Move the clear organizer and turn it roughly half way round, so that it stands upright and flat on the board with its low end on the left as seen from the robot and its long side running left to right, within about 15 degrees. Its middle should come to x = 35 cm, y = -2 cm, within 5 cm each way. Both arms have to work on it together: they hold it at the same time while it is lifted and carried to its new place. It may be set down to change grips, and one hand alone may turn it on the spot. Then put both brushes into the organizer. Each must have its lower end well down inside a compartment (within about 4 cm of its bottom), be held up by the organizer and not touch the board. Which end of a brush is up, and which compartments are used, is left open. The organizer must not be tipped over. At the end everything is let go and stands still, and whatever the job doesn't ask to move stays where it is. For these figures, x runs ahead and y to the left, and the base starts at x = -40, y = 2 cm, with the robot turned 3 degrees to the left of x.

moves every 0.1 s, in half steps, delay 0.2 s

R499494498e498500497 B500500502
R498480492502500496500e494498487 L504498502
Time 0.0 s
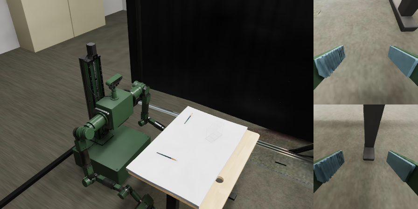C534 R497954547565567463449501414086e377922613 L590973723563568463446504416086e476923799 E500515

R493460485507500493500e489496474 L504498502
R487438480510498489500e482492459
R485414479510496487500e476488449
R479396485510494487500e471482438
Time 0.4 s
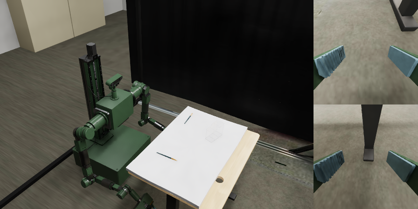C534 R496948546567566466450505413086e375921608 L590973723563568463446504416086e476923799 E500515

R474382495512490485500e467476431
R469376510512484488500e464472426
R460366527510478489500e459464422
R452366544506474491500e455460422
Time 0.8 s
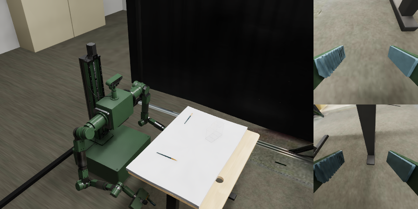C534 R491925545575562476457518411086e369916595 L590973723563568463446504416086e476923799 E500515

R440374563506470494500e454454425
R430386578502466499500e452450429
R420402587499464506500e453446430
R411420592496464509500e454444437
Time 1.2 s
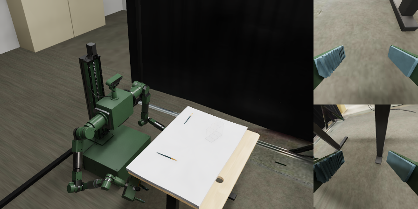C534 R479898557581559496478524406086e359908579 L590973723563568463446504416086e476923799 E500515

R407440592495464510500e453446447
R403458587492466514500e456448454
R406472576492470517500e463450459
R414484562492474517500e468456468
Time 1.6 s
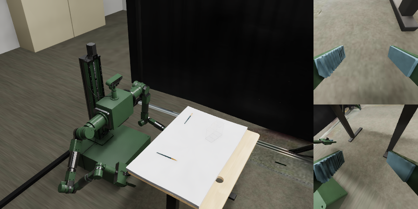C534 R463884574576564514500522402086e351897567 L590973723563568463446504416086e476923799 E500515

R429492548494478513500e472464477
R446496535495484510500e479474485
R469496519496492505500e489486490
R491496505e496496498
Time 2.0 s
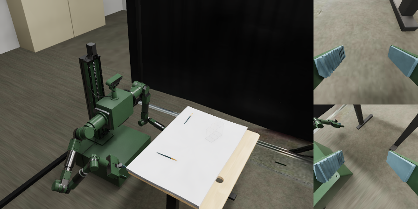C534 R443880589562574524518517403086e344888560 L590973723563568463446504416086e476923799 E500515

hold
hold
hold
hold
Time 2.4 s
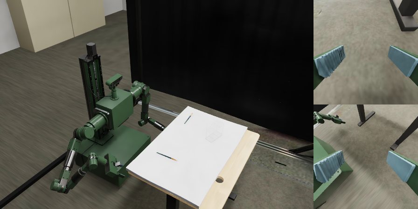C534 R440879591561575525520515403086e343886559 L590973723563568463446504416086e476923799 E500515

R500488500 L492496502501502502500
R500476500 L487490506503504501500
R502472499498502501500 L485488507503504501500
R502472499 L485490507503504501500
R502472499 L485490509503506501500
R502472499 L485490509504506502500
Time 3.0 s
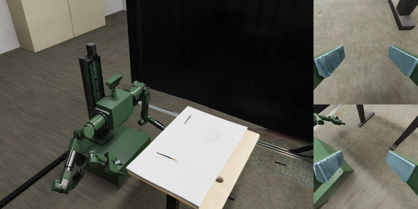C534 R440876591561576524519516403086e345884556 L588971724562569462444504417086e476923801 E500515

R502470499498500501500 L486490511504506502500
R502472499 L485488509503504501500
R502472499 L486490511506504501500
R502470499499502503500 L485488509506506501500
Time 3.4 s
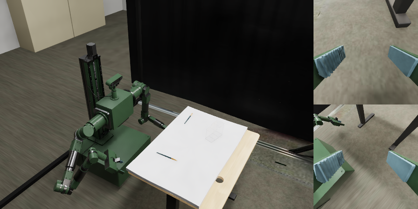C534 R440870591560576524519515403086e351880552 L585969726559571461441506419086e476923806 E500515

R502470499 L486488511503508501500
R502472499 L486490511504506502500
R502472499 L486490511504506502500
R502470499498500501500 L485488509504508502500
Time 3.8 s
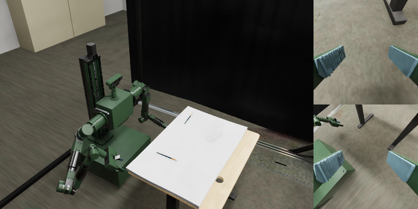C534 R440863591559577522518515403086e359875547 L582966728557573461437508422086e477922811 E500515

R502470499 L486488511506508501500
R502472499e515466482 L486488508504506500500
R502472499498502501500e512464481 L486488511504506502500
R501472497 L486488511504508502500
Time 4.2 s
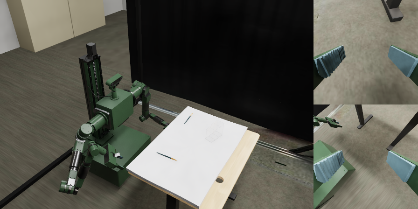C534 R440858591559578522517514403086e364870544 L578963730554574461433509426086e478920815 E500515

R502470499 L487488510506508501500
R502472499498500501500 L485490509504508502500
R502472499 L486488508504508502500
R503472501498502501500 L486486511506508501500
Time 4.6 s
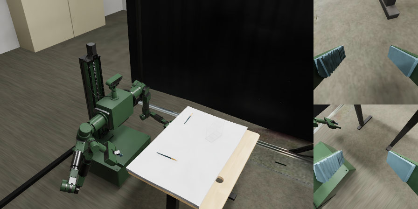C534 R440852590558579520516513402086e369863541 L575960732551576460429510430086e480919820 E500515

R503472501 L486486511506510501500
R502472499498500501500 L486488508504508502500
R502472499 L486488508504508502500
R502472499498502501500 L486488511504510502500
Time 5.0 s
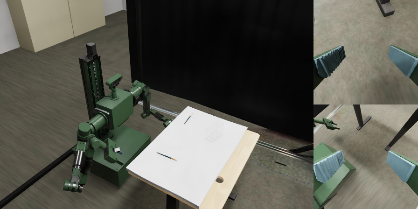C534 R441846590558579519515513402086e377858539 L573957734547578460425512435086e483917824 E500515

R503470501e623498528 L486488511506510501500
R508472505498498501500e557482516 L487488510506508501500
R503470501 L486484508504510502500
R502468499499502503500 L486482508504510502500
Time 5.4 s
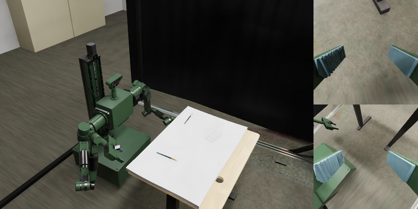C534 R441841590557580518514512402086e393856542 L570955737543580459421513440086e485913829 E500515

R502468499 L486484511504510502500
R502470499 L486484511504510502500
R502472499498502501500 L487484510504510502500
R502470499498502504500 L487484510504510502500
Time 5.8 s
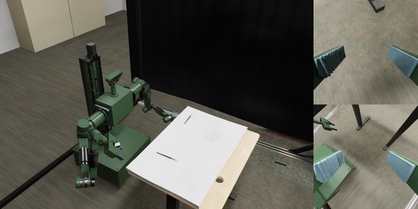C534 R441835590556581517513512402086e394849542 L566952738539582458416513447086e486904833 E500515

R502468499 L486482511505510501500
R502468499 L486482508505510501500
R502470499498502501500 L486484508504510502500
R502470499 L487484510504510502500
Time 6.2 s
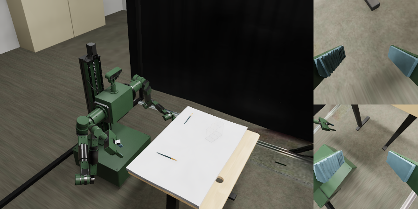C534 R442830589554582516512511401086e394843542 L564949740535584458413513453086e487896837 E500515

R503468498498502504500 L486482511504510502500
R503470498 L486482508504510502500
R502468499 L486482508504510502500
R502470499498502501500 L487482510503512501500
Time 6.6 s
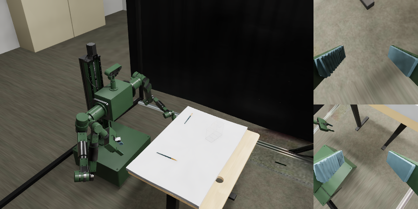C534 R442823589553584514511510401086e394836542 L561946742530586458409513461086e489885840 E500515

R502470499 L487482510502512503500
R502470499498502501500 L487484510502510503500
R503470498 L487484510503510501500
R503468498499502503500 L486480508503510501500
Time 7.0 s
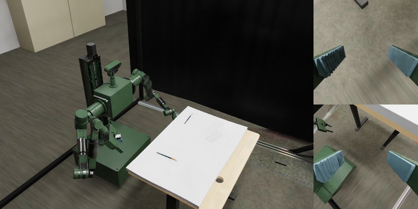C534 R443818589552584513510509401086e394829542 L558943744525587457406512469086e492876843 E500515

R502468499 L486482508504512502500
R502470499497500502500 L488482507504510502500
R503472498 L489482509502510503500
R503468498499502503500 L486480508502512503500
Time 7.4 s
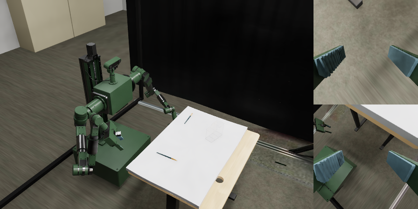C534 R443812589551585511508508401086e394822542 L555940746520588458403511477086e494866846 E500515

R503468498 L489480509503512501500
R502470499498502501500 L488482507501510502500
R502470499 L489482509501510502500
R503468498499502503500 L487480510502510503500
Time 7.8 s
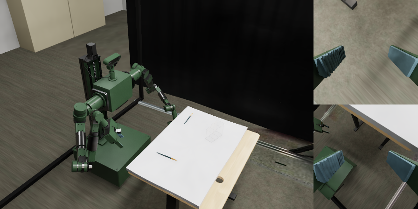C534 R444806588550586510507507401086e394815542 L552936747515589458402510485086e496857848 E500515

R503470498 L487480510502510503500
R503470498498500501500 L491480508503510501500
R503470498498500501500 L490482506503510501500
R503470498499502503500 L488480507501510502500
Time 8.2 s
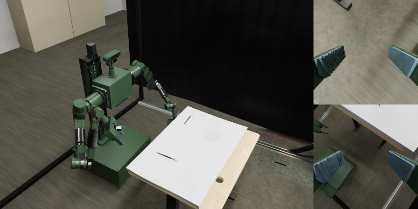C534 R444801588549587508506506400086e394808542 L550933749511590458401508493086e499848849 E500515

R503470498 L489480509501512502500
R503470498498502501500 L489480509501510502500
R503470498 L488480507501510502500
R503468498498500501500 L488480507501510502500
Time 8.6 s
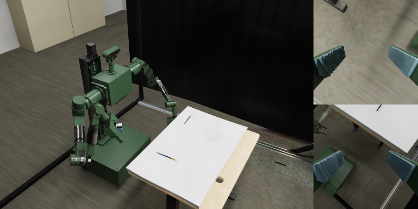C534 R445795587548587507505505400086e394801542 L547930751506591458400507501086e501839850 E500515

R503468498498500504500 L491480508501510502500
R502470496 L491480508501510502500
R503470498 L490478506499510503500
R503470498498502501500 L488480507499508503500
